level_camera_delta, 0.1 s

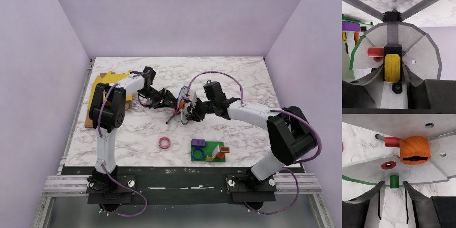R 92 768 415, -74 64 21, 29 1 96, 30. L 24 746 464, 77 61 -20, 27 -2 96, 26. Camera 848, 0 88 48, 100 0 0

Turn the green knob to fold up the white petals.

R499499502500500500499 L501500498500501500474
